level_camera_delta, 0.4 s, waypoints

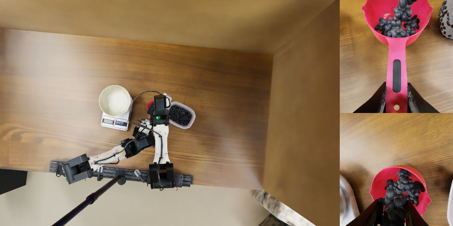R -75 1258 121, -19 92 33, 85 32 -41, 21. L -123 1303 28, 24 75 62, 93 2 -38, 20. Camera 1342, 0 100 7, 100 0 0

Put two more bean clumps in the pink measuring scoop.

R500516508494501500505 L500500500500500500480
